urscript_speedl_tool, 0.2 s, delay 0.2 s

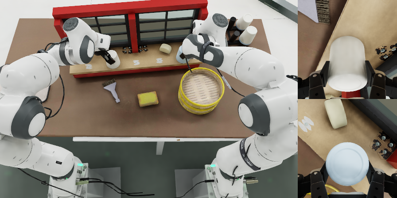R 187 1008 740, -27 93 24, 66 0 75, 64. L -212 1006 708, 28 94 19, -55 0 83, 63. Camera 1135, -1 91 42, 100 1 0

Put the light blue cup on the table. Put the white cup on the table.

speedl(in_tool([0.015, 0.002, -0.074, -0.03, 0.01, 0.03]), a=5) # right
rq_move(188) # right
speedl(in_tool([-0.013, -0.005, -0.073, 0.00, 0.00, 0.00]), a=5) # left
rq_move(190) # left
